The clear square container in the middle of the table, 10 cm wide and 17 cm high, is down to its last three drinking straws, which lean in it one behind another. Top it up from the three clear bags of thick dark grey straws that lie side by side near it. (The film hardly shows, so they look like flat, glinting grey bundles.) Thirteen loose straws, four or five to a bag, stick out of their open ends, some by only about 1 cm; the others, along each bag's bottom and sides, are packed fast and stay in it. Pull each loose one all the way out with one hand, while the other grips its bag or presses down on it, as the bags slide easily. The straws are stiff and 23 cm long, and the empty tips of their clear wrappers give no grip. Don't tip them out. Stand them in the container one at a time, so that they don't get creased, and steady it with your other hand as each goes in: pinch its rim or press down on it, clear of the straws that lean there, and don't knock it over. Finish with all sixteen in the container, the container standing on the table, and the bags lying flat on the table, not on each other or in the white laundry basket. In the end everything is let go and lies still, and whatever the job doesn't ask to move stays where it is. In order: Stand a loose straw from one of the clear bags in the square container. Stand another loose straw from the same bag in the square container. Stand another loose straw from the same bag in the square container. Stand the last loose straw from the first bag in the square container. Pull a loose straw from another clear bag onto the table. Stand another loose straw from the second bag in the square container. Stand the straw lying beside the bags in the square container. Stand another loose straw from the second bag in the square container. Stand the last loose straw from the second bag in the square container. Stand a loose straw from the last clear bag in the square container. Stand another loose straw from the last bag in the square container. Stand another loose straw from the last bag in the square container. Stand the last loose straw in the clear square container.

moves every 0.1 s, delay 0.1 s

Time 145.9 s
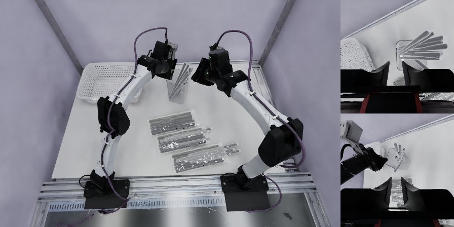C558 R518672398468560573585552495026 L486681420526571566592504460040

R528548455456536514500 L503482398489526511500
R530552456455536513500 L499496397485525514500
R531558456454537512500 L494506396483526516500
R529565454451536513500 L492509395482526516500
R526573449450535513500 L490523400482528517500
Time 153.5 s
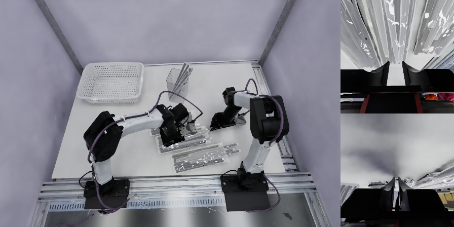C558 R544730369476597494518499402008 L486724349516599504526500403040

R582479521508496491493 L499503499
R579470519515493486493 L499503499
R576460519522491483493 L499503499
R564442518530488478493 L499503499
R555426519537486475493 L499503499
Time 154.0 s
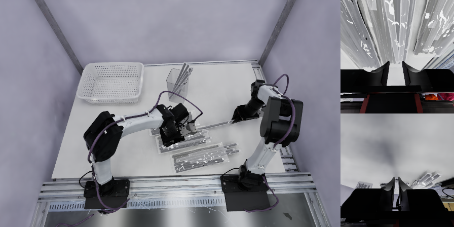C558 R574717375490598515520517404008 L486724349516599504526500403040

R534415521538483476493 L499501500
R519413520535481479493 L499499500
R506416520530480482493 L500490503501498499500
R498415522528480485493 L500482506502495497500
R491414520527479486493 L501458514507487492500
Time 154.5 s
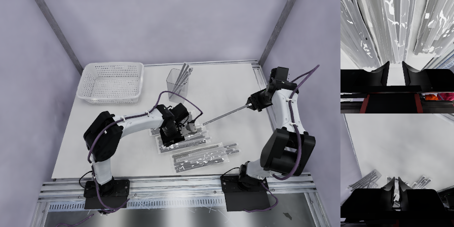C558 R578685381502584554543548423008 L486724349516599504527500404040

R486411518527478488493 L502433523511479487500
R481410518529476487492 L503404534517471480500
R478409518531475487492 L506380543522467475500
R474412519534473486492 L504376552524464472500
R471413521537471486492 L499384558523463473500
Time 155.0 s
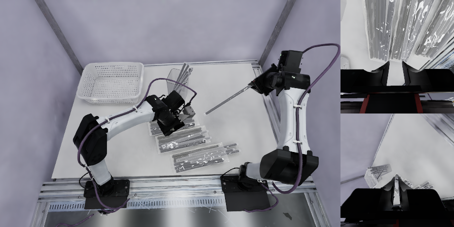C558 R571658385494565576563562452008 L488698362530591528554508416040

R470416525541471485492 L492405570520464476500
R469417528544470484492 L489419579519465477500
R467418528546470484492 L490435590518468478500
R466416528548470483492 L493450598518471479500
R465414526550470483493 L499465603518475481500
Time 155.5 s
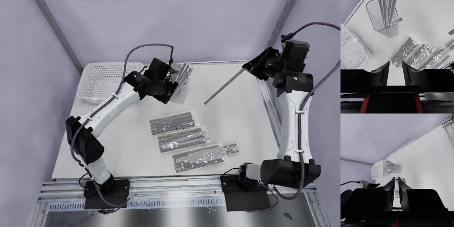C558 R560637391471534590577564500008 L484675392531575559585506448040

R465414524551470484492 L504470605518478482500
R466417523550471484492 L513482595515485485500
R467420523549473485492 L519491585512490488500
R473432517542478487492 L518492559509495491500
R479442511536483489492 L515488540508498493500
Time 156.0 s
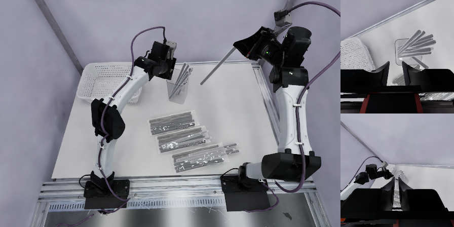C558 R548617399444499583574544551009 L487683428525566571594500466040

R488456504527490491492 L507477518507499494500
R493465502521494493492 L503465509507499494500
R496473501516497495492 L500461504507499494500
R498479503513499496492 L500463503507499495500
R499482504511500496492 L499470502505500496500
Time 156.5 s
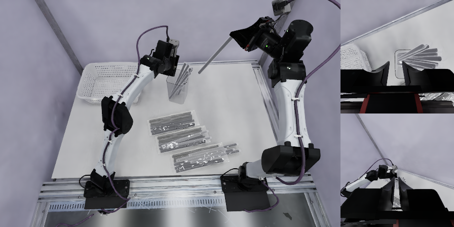C558 R545610400436490576570533563009 L490684432526565572594500467040

R500483504511500496492 L498472501505500496500
R501485504509500497492 L498478501504500497500
R501489503507501498492 L498488500501500498500
R501494502504501499492 L499499500499500499500
R501498501 L499509499496500500500
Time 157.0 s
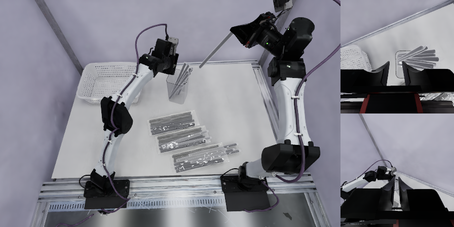C558 R545606401436484575571524566008 L489681433526563573595499467040

L500522499493500501500
L501532499491500503500
L500532498491500503500
L500528497492501503500
R500502500 L499515497495501501500
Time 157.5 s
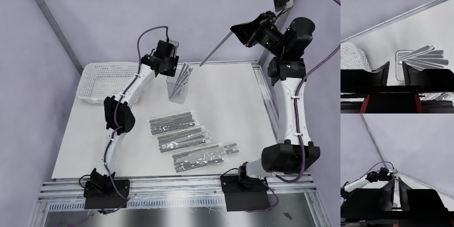C558 R545605401436484575571524566008 L489690433523570568595499468040

R500502500 L500504498
hold
hold
R500502500
hold
hold
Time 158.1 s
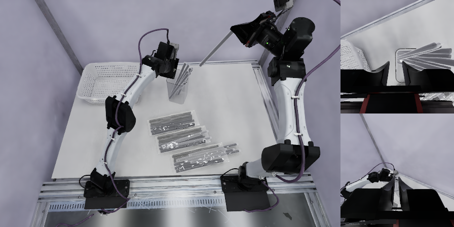C558 R545605401436484575571524566008 L489692433524571566595499467040

hold
hold
hold
hold
hold
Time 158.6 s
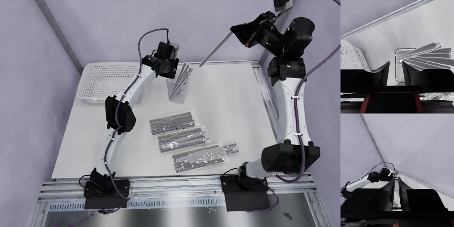C558 R545606401436484575571524566008 L489692433524571566594498467040

hold
R496501507500502499493 L500499500500500500460
R492502514500504499492 L500499500500500500460
R476504527500505498492 L500499500500500500475
R464505538500505496493
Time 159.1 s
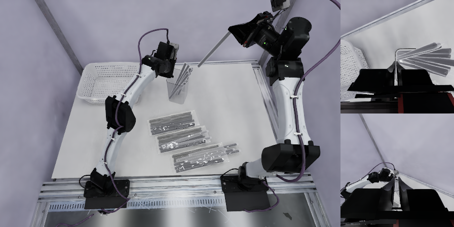C558 R541606403436485575571525565008 L489692433524571566594498467002

R454504545502504495493
R451504547503504494493
R456513542504504494493 L500500500
R459520535506503494493 L500502500
R470535524506502493492
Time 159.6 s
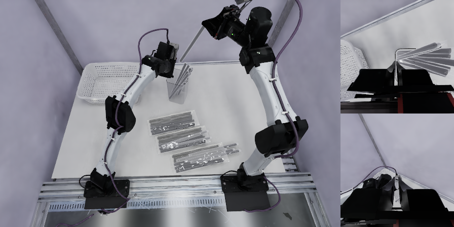C558 R517614418434490574571522567008 L489692433524571566594498467002

R478543517507501493493
R484555514505501493493
R484557512505501493493
R483552509507501494493
R482549509508500494493
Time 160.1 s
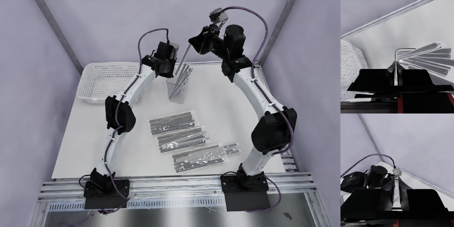C558 R510638421433499574573519566008 L489692433524571566594498467002

R482551510507500494493
R483554512506500494493
R483559512505500494493
R482561511503500493493
R485550508502499495492
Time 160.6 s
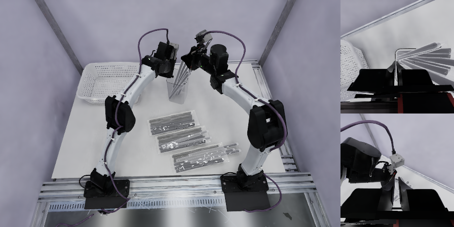C558 R502663423432506573573514567008 L489692433525571566594498467002

R489538505502499496493
R495518503504499498493
R499504503505500499493
R499497503506500500492
R499497502505500500493
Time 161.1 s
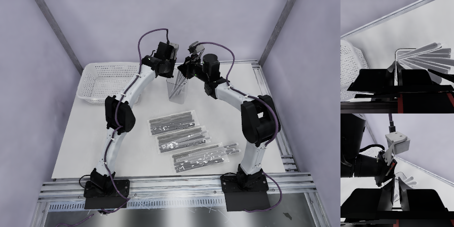C558 R499673424432510573573513567008 L489692433525571566594498467002

R499498502504499500492
R499499501504499499493
R500500501503499499493
R500502501
R500503501
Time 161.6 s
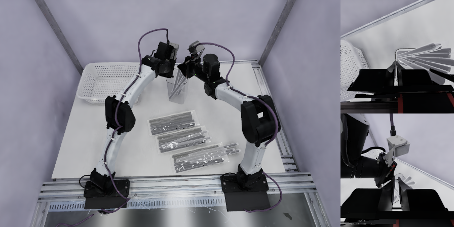C558 R499672425432508573573511567008 L489692433525571566594498467002

R500503501
hold
hold
hold
hold
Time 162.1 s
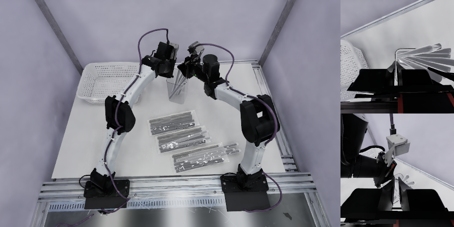C558 R499673425432508573573510567008 L489692433525571566594498467002

R500500499500500500514
R500500499500500500514
R500499499500500500513
hold
hold
hold
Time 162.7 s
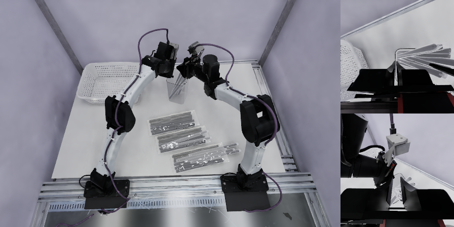C558 R499673425432508573573510567021 L489692433525571566594498467002

hold
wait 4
R505496494500500500505 L500501500500500501538
R510493489500500501505 L500501500500500500538
R516471481 L500500501500500500531
R519444476 L500497502
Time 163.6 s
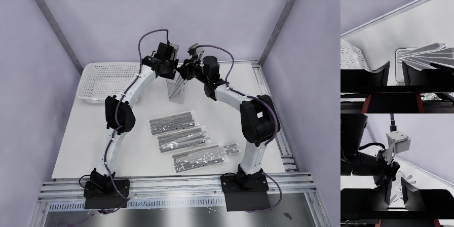C558 R500676423432511573573511567026 L489694432524572565594498467040

R523434469493506504500 L501494502
R526438463484513507500 L502494502
R523465461472521510500 L501485502503500499500
R521493461463526511500 L501476502505500498500
R520520461457529512500 L501454498510501496500
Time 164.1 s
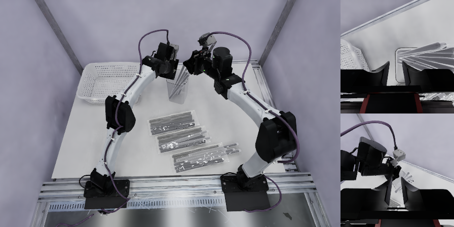C558 R508654410441515579580524555026 L489692433524571566594498467040

R521532461454530512500 L499436493514502496500
R526538460454532512500 L496436464509508500500
R528535458456533512500 L495437437505514503500
R529537455458534513500 L497450414499520507500
R528540453459534513500 L500465404494524510500
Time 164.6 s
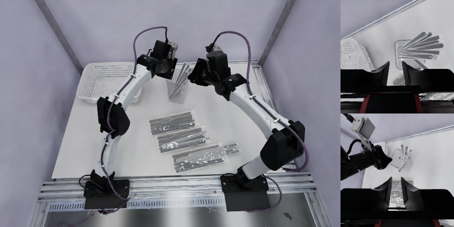C558 R514668396464553576586550505026 L486680419527571565591502459040

R528544452459534513500 L499485400489525513500
R527548451459534512500 L494501398485525516500
R528553450458534512500 L489513397483525518500
R528556448457534511500 L487514396483526518500
R529555448457534512500 L487526402483528518500
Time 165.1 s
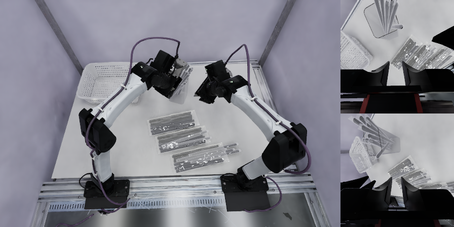C558 R523687379481583552569549447026 L488680380530586541571508430040

R527554448457533512500 L487538409483529518500
R525559447457532512500 L487559426484529517500
R522564446457532513500 L488573440485528516500
R519568448459530512500 L491576456488527513500
R515568452462527511500 L498571468491525508500
